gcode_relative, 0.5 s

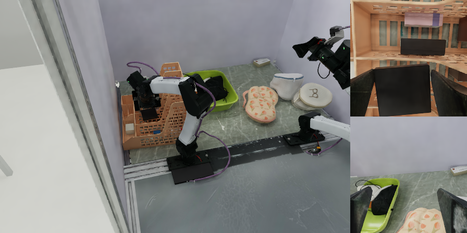R 195 -274 414, 98 10 19, 15 -96 -23, 90. L 283 443 121, 63 -5 -78, -3 -100 4, 76. Camera -667 522 923, 72 -17 -67, -23 -97 -1

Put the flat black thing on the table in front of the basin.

T2 G91 G1 X-3.2 Y2.6 Z4.7 A0.4 B0.1 C0.5 S36.0
